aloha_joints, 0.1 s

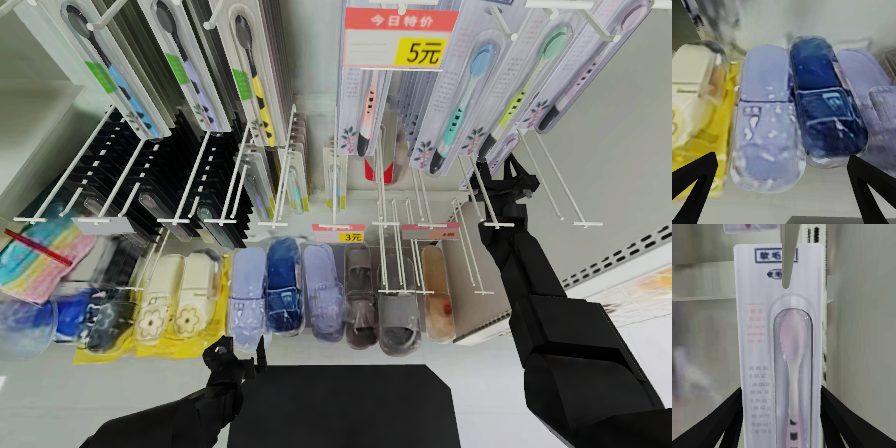R joints -16 11 -5 -50 -6 12 -43, 661 -319 580, 94 0 35, 1 -100 -1, 55. L joints 8 -6 14 1 -14 -6 50, 353 266 222, 85 0 -53, 0 -100 0, 99. Torso joints 107. Base. Camera 220 24 1056, 50 -1 -86, -1 -100 0
[0.137, -0.104, 0.245, 0.011, -0.240, -0.105, 0.864, 0.99, -0.286, 0.198, -0.089, -0.876, -0.104, 0.207, -0.742, 0.55, 0.107, 0.000, 0.000, 0.000]

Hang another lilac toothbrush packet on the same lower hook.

[0.137, -0.104, 0.245, 0.011, -0.240, -0.105, 0.864, 0.99, -0.286, 0.198, -0.089, -0.874, -0.103, 0.207, -0.744, 0.44, 0.107, 0.000, 0.000, 0.000]
